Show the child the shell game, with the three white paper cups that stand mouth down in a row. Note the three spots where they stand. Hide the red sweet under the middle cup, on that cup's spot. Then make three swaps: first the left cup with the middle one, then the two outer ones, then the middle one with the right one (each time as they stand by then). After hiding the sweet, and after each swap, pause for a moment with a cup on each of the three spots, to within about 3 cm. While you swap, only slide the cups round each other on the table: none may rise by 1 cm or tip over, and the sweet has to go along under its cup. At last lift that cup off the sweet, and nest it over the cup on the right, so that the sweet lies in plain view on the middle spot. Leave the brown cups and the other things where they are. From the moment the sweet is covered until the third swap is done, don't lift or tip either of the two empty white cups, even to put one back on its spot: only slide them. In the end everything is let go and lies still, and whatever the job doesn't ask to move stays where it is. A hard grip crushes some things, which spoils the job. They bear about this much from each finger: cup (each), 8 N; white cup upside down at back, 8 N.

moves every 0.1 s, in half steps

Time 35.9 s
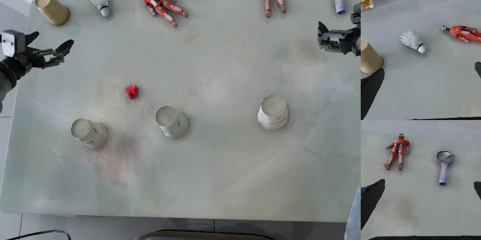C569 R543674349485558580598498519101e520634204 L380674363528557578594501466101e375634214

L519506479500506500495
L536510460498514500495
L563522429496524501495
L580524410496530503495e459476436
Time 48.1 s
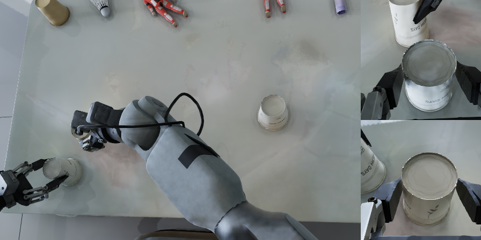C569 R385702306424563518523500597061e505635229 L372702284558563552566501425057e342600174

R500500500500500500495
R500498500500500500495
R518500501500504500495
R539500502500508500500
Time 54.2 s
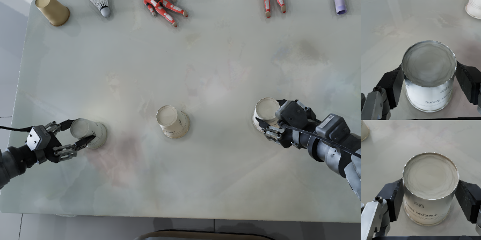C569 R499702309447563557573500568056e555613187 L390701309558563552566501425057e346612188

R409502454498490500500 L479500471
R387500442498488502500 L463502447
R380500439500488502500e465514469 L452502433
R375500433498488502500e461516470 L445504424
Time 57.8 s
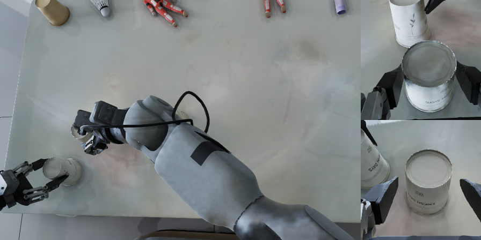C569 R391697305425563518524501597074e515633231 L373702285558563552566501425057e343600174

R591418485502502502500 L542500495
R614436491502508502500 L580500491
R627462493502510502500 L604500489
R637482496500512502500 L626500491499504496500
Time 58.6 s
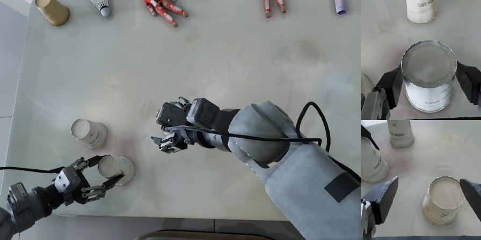C569 R445686303428563530539501592074e551621210 L412702284561564547560502420057e352606171

R500500500500500500500 L500500500500500500500
R500500500500500500500 L500500500500500500500
R503488493 L476516500499500508500
R537508504 L516500501
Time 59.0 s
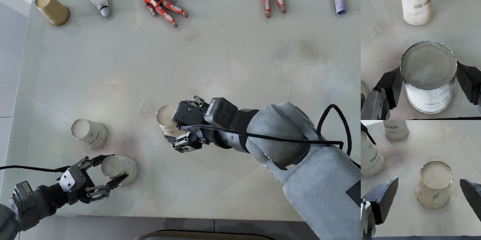C569 R449686303429563531540501592074e555618208 L414702284561564546559502419057e353607172

R496496501
R496496499
R496498499
R496498499
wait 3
R524498500500502500500 L512500502500508500500
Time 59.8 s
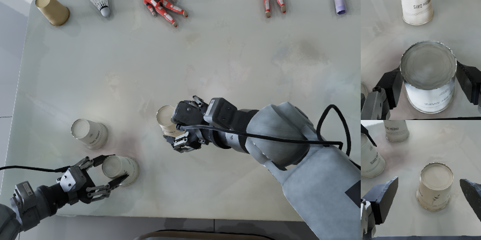C569 R449686303428562531540501592074e556617207 L414702284561564546558502419057e352607173

R551498500500504500500 L525500502500514500500
R593500501500510498500 L541498501500526498500
R615498499500512500500 L553498499498534498500
R628500501500512498500 L576498506500536498500
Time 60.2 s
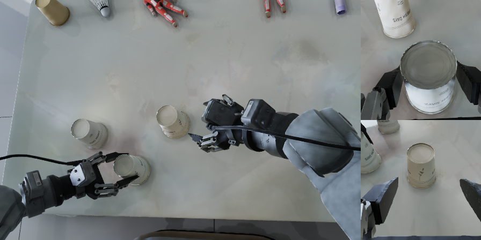C569 R467685303430562535546501589074e563610201 L424702283570564533542501409057e350611181

R632502500500514498500 L599496508500534498500
R634502500500514498500e534448458 L615496507500520498500
R635506498500514498500e528452463 L621496508500508498500
R634502500500514498500 L627496509
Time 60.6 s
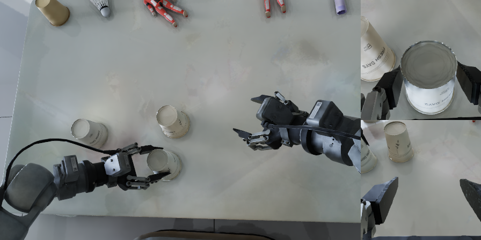C569 R492684303433561542554501584074e570599194 L446702285574563524530501405057e356620190

R635504498499512496500 L625496520
R635502498500512498500 L619496535
R637504497498514498500 L615496546
R625506497497514496500 L610496553
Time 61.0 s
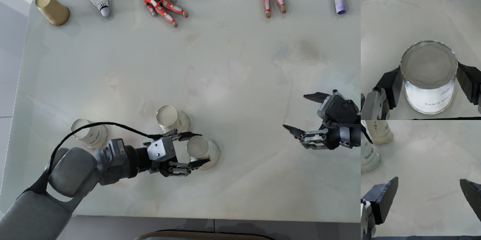C569 R517683302437561548561501579074e575590191 L470702292574563523530500405057e369629199

R611504500499512496500e506482487 L610496553
R585504498500508498500e500494488 L610498553
R567502501500508500500 L610498553e551524585
R535502500 L606500549e541516588
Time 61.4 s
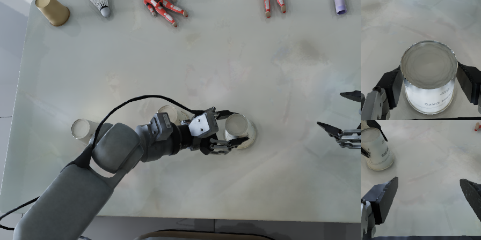C569 R531683302440562551565501576074e576587189 L490701302574563524531500405057e381635211

R516502501 L601502546
R506500501 L585500537
R504500501 L568500531e529502562
R504500501 L540506520e501498555
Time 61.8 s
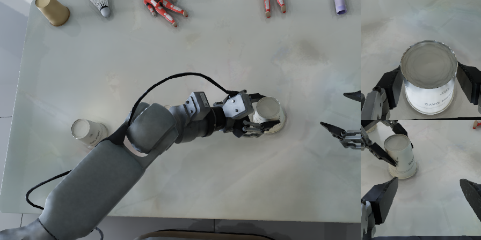C569 R533684302440562551565501576074e576587189 L509701311575562524531500405057e391636225

R504498501 L522506511
L505508503
hold
L500500500500500500507
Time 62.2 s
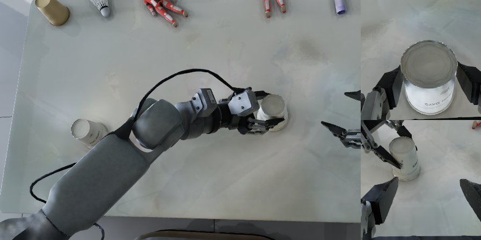C569 R533684302440562551565501576074e576587189 L510702312574563523530500405058e391636229

L500498500500500500507
L500500500500500500505
hold
hold
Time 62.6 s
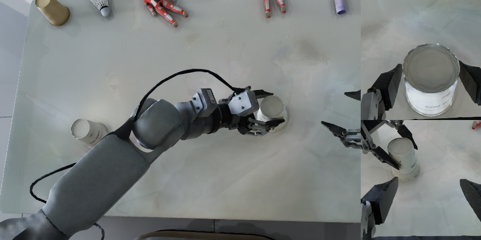C569 R533683302440562551565501576074e576587189 L510702311574563523530500405063e391636229

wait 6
L496500499500500500495
L491500497500500500495
L491500497500500500495
L495502497500500500495e483498509
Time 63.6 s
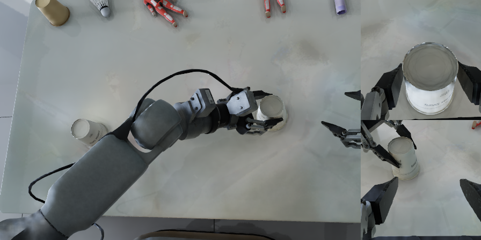C569 R533683302440562551565501576074e576587189 L509702311574563524530500405058e390636229

L497502496e485498509
hold
L480502491
L461502482
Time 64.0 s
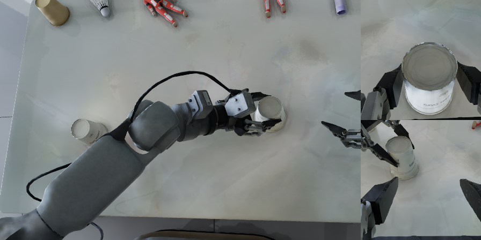C569 R533683302440562551565501576074e576587189 L507701310574563524530501405057e386635229

L434502468
L418500457e410486468
R472502501500498500500 L400502450e396476460
R445502499 L393500443
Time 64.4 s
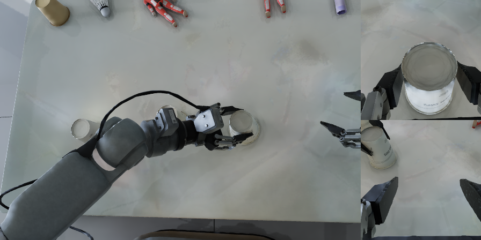C569 R531684303441562551565500576074e576588189 L490701303574563524530501405057e370632221

R396500499500494500500 L391500439
R366502498500492500500 L389500441
R346498499501492504500 L389500443
R346498499501492504500 L389500443
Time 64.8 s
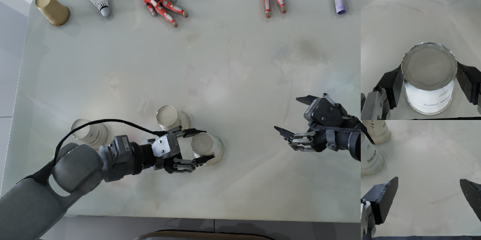C569 R507686302439563548563501578074e571595189 L467702291574563524530501405057e352624210

R348500499502492502500e454568502 L387500452
R348502501503492504500e446574505 L384502458
R348504501501492504500 L387502480
R352506502500492502500 L392502496
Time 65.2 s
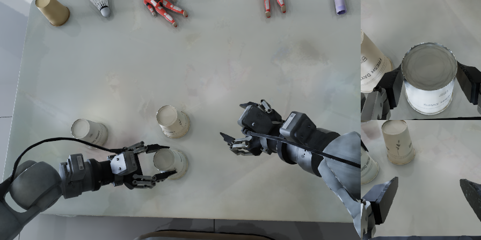C569 R482688302437563545559501581074e563607190 L447702285575562523529501404057e339613204

R365504502502492502500 L410502507
R378506500502494502500 L424506507e478474489
R409504501500496502500 L454502502e490486489
R429502498 L470502503
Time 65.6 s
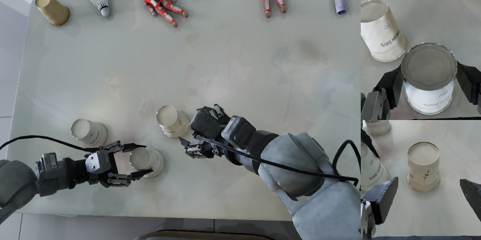C569 R457690302435563543556501583074e553618194 L432702286574563524530501404057e334608203

R466500502e476518502 L488500500
R486500498 L494502499
hold
hold
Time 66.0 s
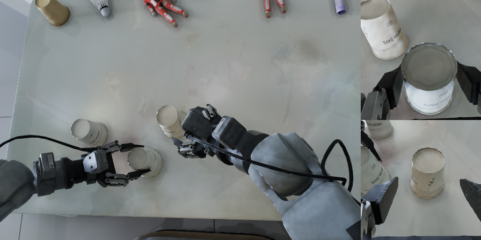C569 R454690302435562543556501583074e549620195 L431702287574563524530501405057e334607203

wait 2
R480520513
R462538529
R451546533500498500495
R451546533500498500495
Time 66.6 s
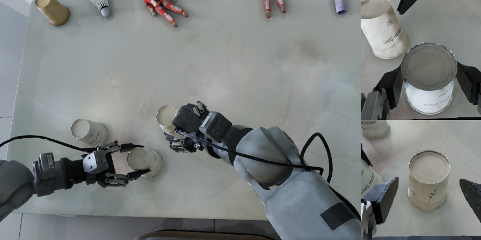C569 R446697307435562543555501583072e543625200 L431702286574563524530501405057e334607203

R462538527500500500495
R473530519500500500495
R487516508500500500495
R494506503500500500495
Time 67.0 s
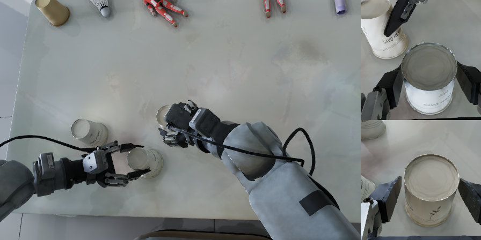C569 R442701310435562543555501583066e538628204 L431702286574563524530501405057e334607203

R498500500502500500495
R498498500502498500495
R498498500500498500495
R498498500500500500495
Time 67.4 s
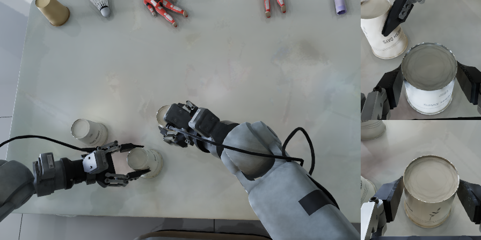C569 R442701311435562543555500583060e538628204 L431702286574563524530501405057e334607203

R500500500500500500495
R500500498500500500495
R520500499500502500500
R540500499500504500500
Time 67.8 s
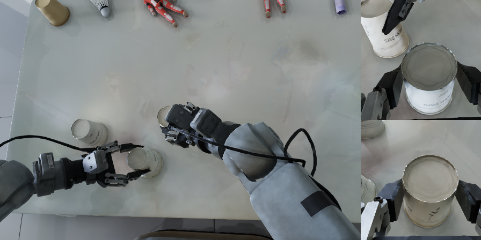C569 R444701310435562543556500583056e540627203 L431702286574563524530501405057e334607203

R578502503500510500500 L508500511
R600502504500512500500 L516500522
R622502502500514500500 L529500542
R632502502500516498500 L537500555
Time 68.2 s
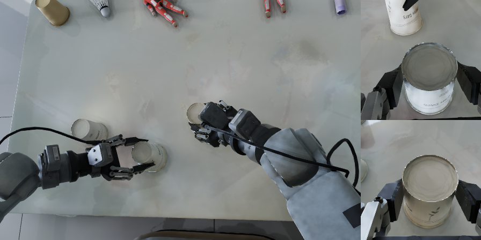C569 R464701311438562549563501578056e547622197 L435702291574563523530500405057e336611206

R634502502500516498500e532470458 L545500565
R632502502500516498500e526472461 L548498571
R628504503500516500500 L546498569
R622504502500514498500 L543500566
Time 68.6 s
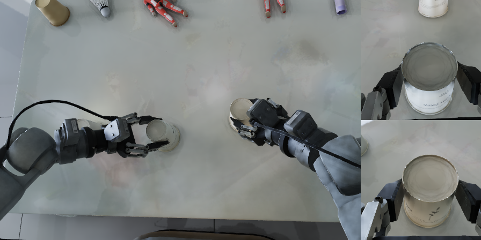C569 R489701311444562555570501571056e553616191 L444702304574563523530500405057e343618215

R599504500500512498500 L537500555
R579502501500508500500 L530500544
R551504500498506500500 L519500527
R535502502 L511498518
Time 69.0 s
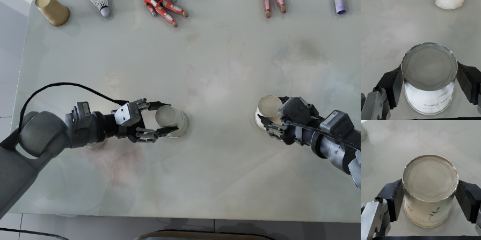C569 R502701311447562558574501567056e557612189 L448702311574563524530501405057e348622220

R516502499 L506498509
R510502500 L505500505
R506502499 L504500501
R504502499 L504498501
R504502499
R504502499
R504502499
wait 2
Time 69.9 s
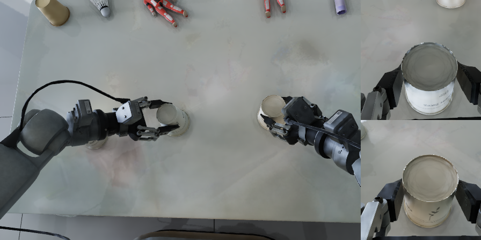C569 R504701311447562558574501567056e557612189 L449702312574563524530501405057e349622221

hold
R502500500500500500519 L500500500500500500507
R500500500500500500519 L500500500500500500507
R509482490500500500514 L500500500500500500505
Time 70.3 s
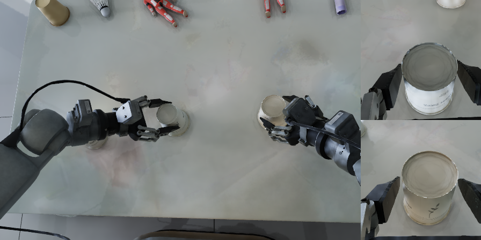C569 R505702311447563558574501567072e558611188 L449702312574563524530501405062e349622221

R515464483
R532442470
R542426461
R565434467502492500500
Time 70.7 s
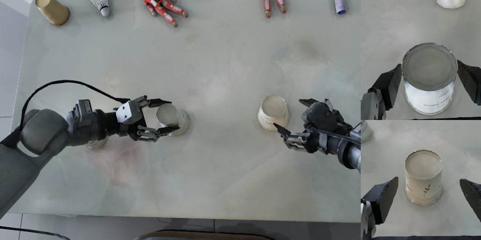C569 R513691304447563557574502567074e564601183 L449702312574563524530501405063e349622221

R580446479502486500500
R588466495502486498500
R585482500502488498500
R565490503500492500500e511494516 L500500500500500500495
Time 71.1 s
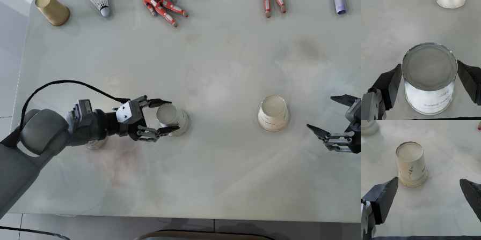C569 R529685301441563551567501575074e571593184 L449702312574563524530501405062e349622221

R552492506500494500500e506500513 L500500500500500500495
R526492508 L500500500500500500495
R509496507 L500500500500500500495
R498496502
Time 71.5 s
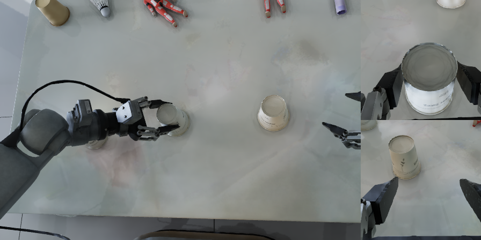C569 R534684302441563550565501576074e572593186 L449702312574563524530501405057e349622221

R496496503
R496496503
R498498502
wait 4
L500474500
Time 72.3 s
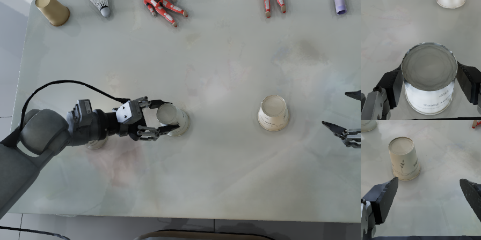C569 R534684302440562551565501576074e572593186 L449701312574563523530500405057e348622221

L500448500
L503408504
L508386501
L549390502
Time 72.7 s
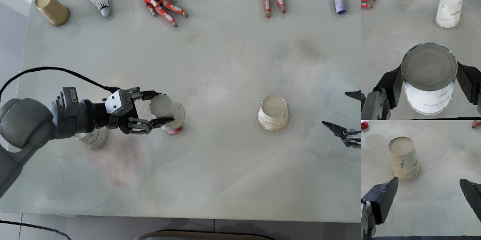C569 R534684302440562551565501576074e572593186 L451684313573564523530500405057e345620221

L583412500
L613444497
L624466500
L627486497
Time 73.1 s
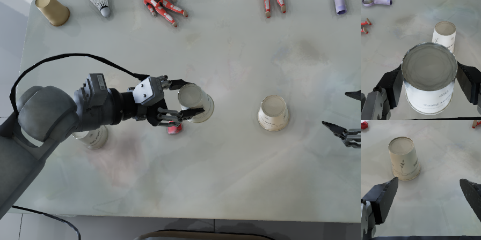C569 R534684302440562551565501576074e572593186 L473674312574563524530501405057e355626226

L628492499
L625506497e596536527
L625512497e598532526
L607514496
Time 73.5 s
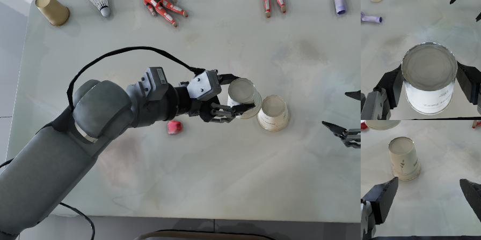C569 R534684302440562551565501576074e572593186 L498675312574563524530501405057e373633231

L587514498
L561514500
L547510500
L523508502e509498519
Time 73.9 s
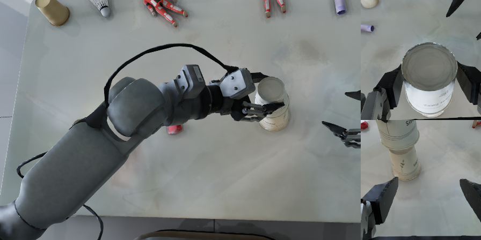C569 R534684302440562551565501576074e572593186 L510676312574562524530500405057e383634234

L506504501e496496515
L494506501
L494506501
L496504501
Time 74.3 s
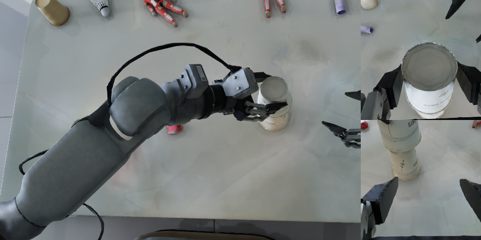C569 R534684302440562551565501576074e572593186 L511676312574563524530501405057e383634236

L496504501
hold
hold
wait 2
L500512500
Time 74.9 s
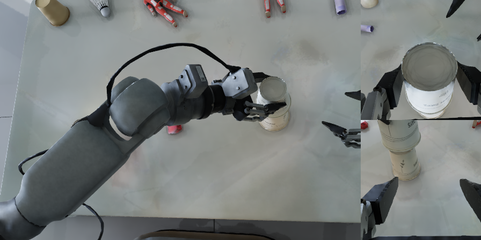C569 R534684302440562551565501576074e572593186 L510677312574563524530501405057e383634236

L502524500
L502544498
L502556498
L501564496e494496513
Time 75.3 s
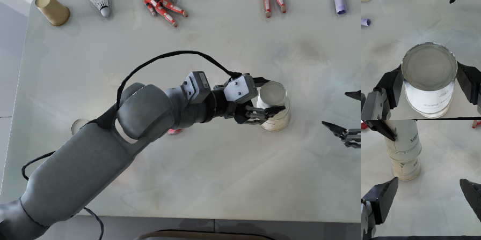C569 R534684302440562551565501576074e572593186 L510686313574562524530501405057e383634236

L501562496e493496517
L498556498
L498550500
L502536500
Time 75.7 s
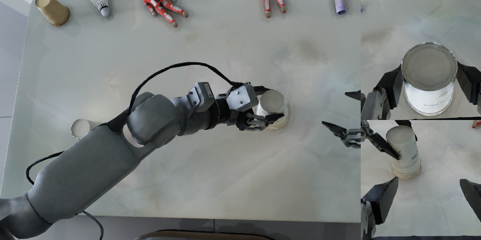C569 R534684302440562551565501576074e572593186 L510697312574563524530500405057e383634238

L504526499
L504510501e495496517
Le491496518
hold
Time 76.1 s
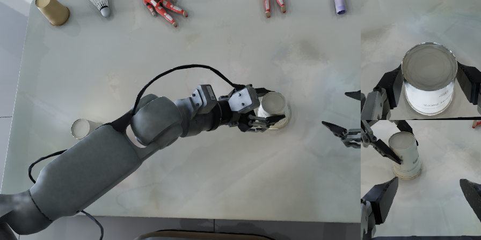C569 R534684302440562551565501576074e572593186 L511699312574563524530500405057e383633240

hold
hold
hold
L500500500500500500522
L500500500500500500522
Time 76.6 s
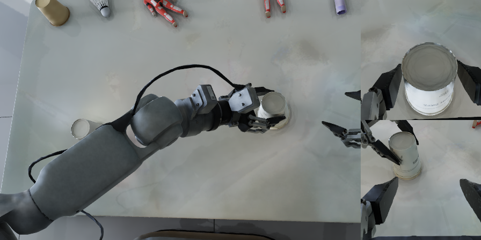C569 R534684302440562551565501576074e572593186 L511699312574563524530501405068e381633239

L483476495500500500516
L466456489500500500505
L433432477e414482484
L409418466e392472471
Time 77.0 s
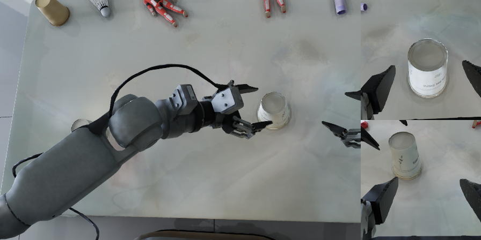C569 R534684302440562551565501576074e572593186 L500690309574564523530500405078e370630237

L383440457
L378460449
L367484445
L370486447
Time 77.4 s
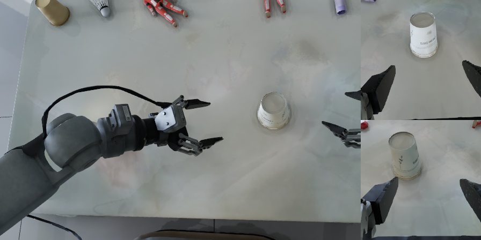C569 R534684302440562551565501576074e572593186 L474683300574563524530501405078e347620226

L367488445
L365488445
L378492451
L393494455e436416454
